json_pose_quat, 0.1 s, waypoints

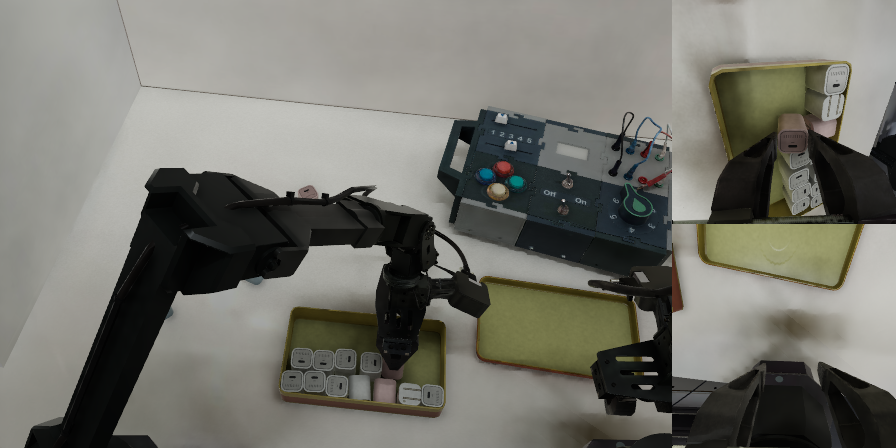R 105 -297 143, 0 0 -100, 1 -100 0, 52. L 209 -32 42, -40 4 -92, -91 11 40, 29. Camera -110 44 820, 57 0 -82, 0 -100 0
{"right": {"position": [0.105, -0.297, 0.143], "rotation": [0.002, 1.000, 0.005, -0.002], "gripper": 0.052}, "left": {"position": [0.209, -0.032, 0.042], "rotation": [0.138, 0.650, -0.732, -0.153], "gripper": 0.029}}

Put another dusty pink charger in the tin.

{"right": {"rotation": [0.001, 1.000, 0.004, -0.001]}, "left": {"position": [0.208, -0.032, 0.043], "gripper": 0.040}}
